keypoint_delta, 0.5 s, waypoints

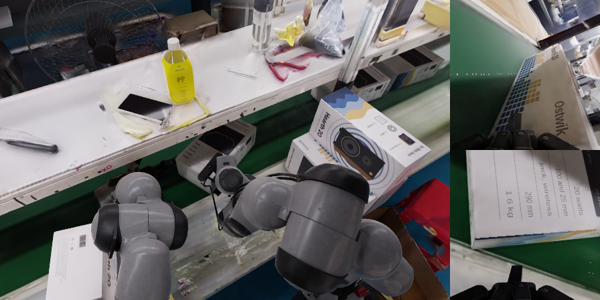R 0 977 600, -5 86 52, 64 -37 67, 0. L -227 1017 727, 70 23 67, 43 -89 -14, 1. Camera 1067, 0 79 62, 100 0 0

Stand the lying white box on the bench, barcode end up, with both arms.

R470529550501512473493518470 L541509527520500474525493475
